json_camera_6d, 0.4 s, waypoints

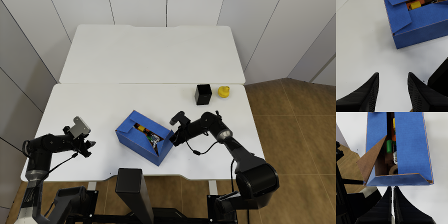R 20 117 891, -63 38 68, 51 -45 73, 0. L -319 112 828, 27 5 96, 69 68 -23, 39. Camera 997, 3 -54 -84
{"right": {"position": [0.020, 0.117, 0.891], "rotation": [-0.584, -0.807, -0.088, 0.515, -0.451, 0.729], "gripper": 0.000}, "left": {"position": [-0.319, 0.112, 0.828], "rotation": [0.670, -0.727, -0.149, 0.692, 0.685, -0.228], "gripper": 0.039}}

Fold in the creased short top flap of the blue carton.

{"right": {"position": [0.020, 0.117, 0.891], "rotation": [-0.598, -0.800, -0.050, 0.554, -0.458, 0.695], "gripper": 0.000}, "left": {"position": [-0.319, 0.112, 0.829], "rotation": [0.670, -0.727, -0.148, 0.692, 0.684, -0.229], "gripper": 0.040}}
